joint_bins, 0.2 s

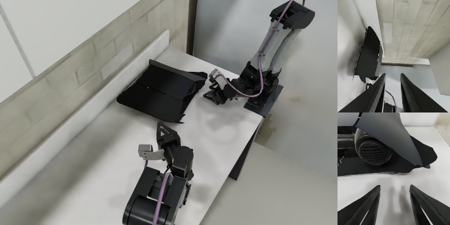R joints 70 77 10 8 51 53, 194 -257 41, 84 2 -54, 3 -100 1, 51. L joints -76 82 13 70 -42 -93, 188 112 197, 83 -56 1, 3 6 100, 25. Camera -146 564 974, 35 -52 -78, -83 -56 0

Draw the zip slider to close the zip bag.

128 128 128 128 128 128 148 130 120 124 124 129 129 74
